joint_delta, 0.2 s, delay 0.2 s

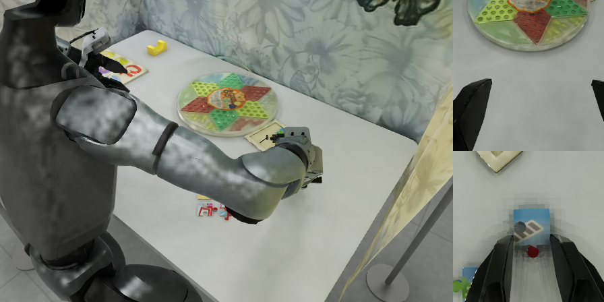R joints -45 -68 46 15 52 29 29, 315 -241 17, 45 31 -84, 58 -81 1, 28. L joints -3 39 34 -51 -17 75 -57, 234 187 127, 65 -48 -58, -59 -81 1, 81. Camera -156 -451 579, 55 46 -70, 64 -77 0

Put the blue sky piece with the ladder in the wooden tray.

R438556452482606651340495 L500500500500500500500501
